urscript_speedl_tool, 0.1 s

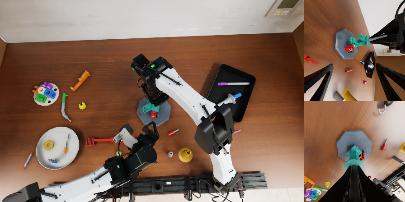R 12 766 307, 0 100 0, 54 0 -84, 14. L -18 782 180, 26 51 82, 48 -80 35, 94. Camera 903, 0 93 37, 100 0 0

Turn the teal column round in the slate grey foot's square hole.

speedl(in_tool([0.000, 0.001, -0.008, 0.00, 0.00, 0.00]), a=5) # right
rq_move(255) # right
speedl(in_tool([0.000, 0.000, 0.000, 0.00, 0.00, 0.00]), a=5) # left
rq_move(0) # left
